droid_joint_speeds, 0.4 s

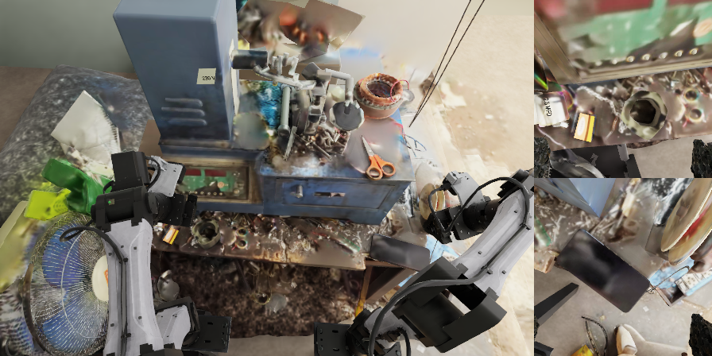R joints -47 88 91 -86 -19 -68, 235 -376 218, 32 15 -94, 38 -92 -1, 94. L joints 18 60 64 -66 15 22, 241 244 207, 50 -11 -86, -15 -99 4, 89. Camera -94 25 873, 54 1 -84, 6 -100 2

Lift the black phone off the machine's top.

[0.07, 0.03, -0.31, 0.13, 0.12, -0.64, 0.00, 0.22, -0.26, -0.61, 0.31, 0.34, 0.43, 0.06]
